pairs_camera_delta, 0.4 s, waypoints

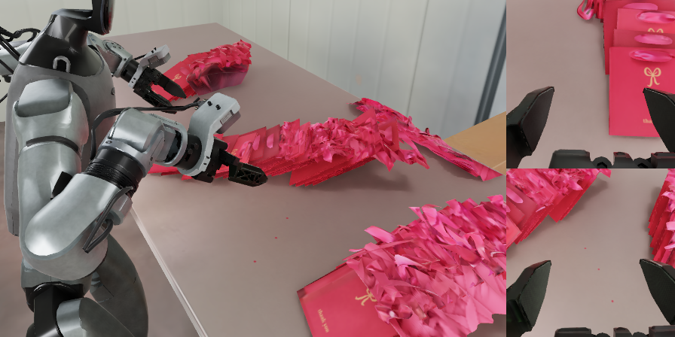R -16 0 729, 67 21 72, 62 37 -69, 82. L -169 -147 1074, 81 55 19, -13 49 -86, 82. Camera 522, 0 -86 -52

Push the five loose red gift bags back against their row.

R: position x=-36 y=+6 z=+90 rotation rx=-4.2 ry=-5.3 rz=+4.6 | L: position x=-40 y=+62 z=-12 rotation rx=+0.2 ry=+1.2 rz=+0.4
